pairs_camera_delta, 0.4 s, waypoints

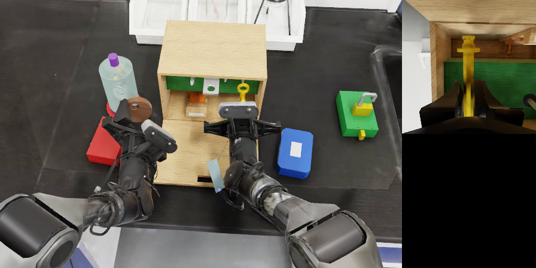R 94 -63 921, 4 -68 73, -100 -2 3, 11. L -139 -47 860, -4 -79 61, -62 -46 -64, 63. Camera 816, 0 -57 -82

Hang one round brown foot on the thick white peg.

R: position x=-1 y=-4 z=+4 rotation rx=-0.1 ry=+0.0 rz=+0.1 grip=-11 | L: position x=+0 y=+0 z=+0 rotation rx=-0.1 ry=+0.1 rz=-0.1 grip=-41
